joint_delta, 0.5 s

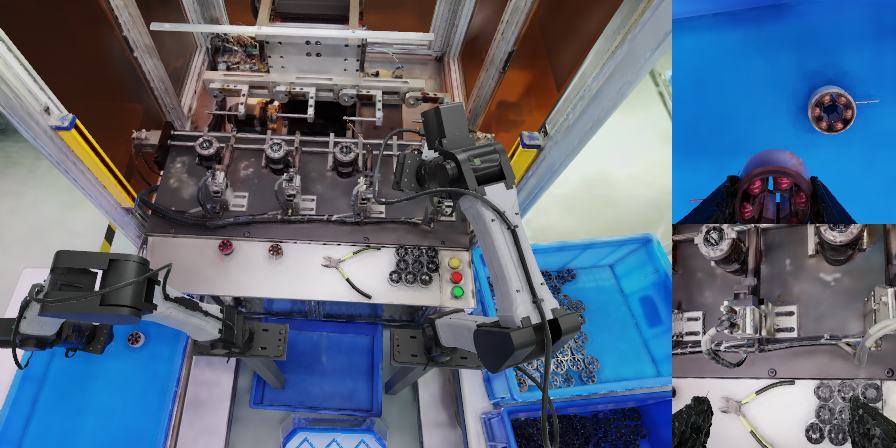R joints 19 71 88 -75 0 23, 266 -132 407, 49 17 -85, -3 -98 -21, 68. L joints 96 108 62 -41 9 105, -6 547 110, 16 5 -99, -15 -99 -8, 35. Camera -196 6 1076, 47 1 -88, 4 -100 1

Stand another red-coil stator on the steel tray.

R536430392625410612499 L415364493344450272489
